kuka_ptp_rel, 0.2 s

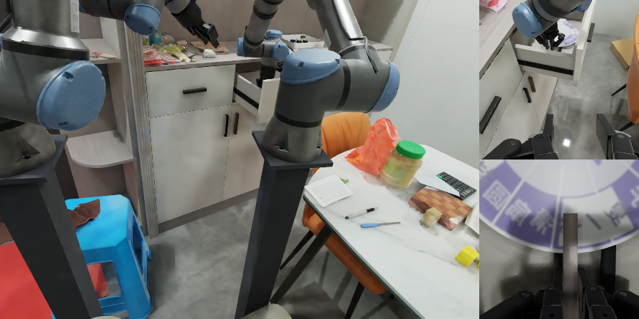R joints -94 -153 -74 -44 90 66, 736 -484 -179, -1 0 -100, -94 -34 1, 16. L joints -116 -106 -128 8 70 20, 429 -155 155, 42 -60 -68, -82 -58 0, 42. Camera -565 -3 394, 78 -24 -57, -22 -97 11

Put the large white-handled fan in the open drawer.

R: PTP_REL {A1 -0.05, A2 0.14, A3 -0.24, A4 0.50, A5 -0.07, A6 -0.05}
R: GRIP(32.4)
L: GRIP(42.1)
